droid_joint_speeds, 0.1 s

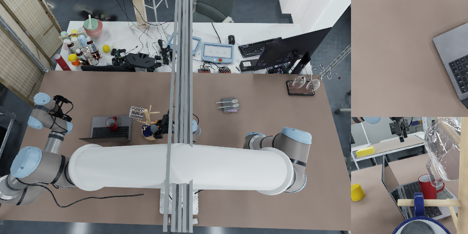R joints 24 -39 69 -10 108 21, 384 194 200, 6 90 -43, 97 -16 -19, 71. L joints -87 -81 -107 -90 -132 12, 437 788 237, 4 6 -100, -33 -94 -7, 88. Camera -171 -4 1634, 41 2 -91, 2 -100 -1

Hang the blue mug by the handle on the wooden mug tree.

[0.00, 0.00, 0.00, 0.00, 0.00, 0.00, 0.00, 0.08, -0.05, -0.20, 0.13, -0.20, -0.75, 0.00]
